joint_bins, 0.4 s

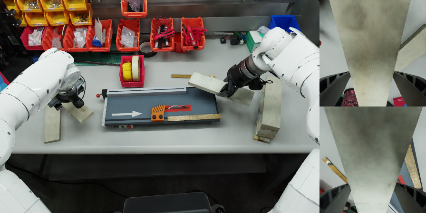R joints 48 -60 -77 -67 -87 -15 -58, 563 -232 143, 26 38 -89, -87 50 -4, 61. L joints -44 -57 61 -77 -11 -17 -59, 572 357 113, 29 29 -91, -71 71 0, 60. Camera -19 0 874, 57 0 -82, -5 -100 -4

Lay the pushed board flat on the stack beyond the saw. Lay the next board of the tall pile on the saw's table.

150 141 118 100 146 98 162 63 141 101 111 138 96 180 99 62
